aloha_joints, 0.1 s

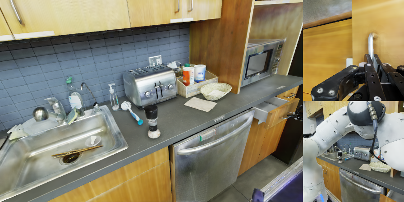R joints -54 56 -27 -110 84 94 -62, 276 -424 -101, 80 38 -46, 51 -3 86, 8. Camera -13 612 450, 81 -38 -44, -47 -88 -10
[-0.948, 0.971, -0.475, -1.926, 1.467, 1.633, -1.083, 0.10]

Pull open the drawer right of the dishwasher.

[-1.046, 0.981, -0.546, -1.949, 1.375, 1.588, -1.170, 0.00]
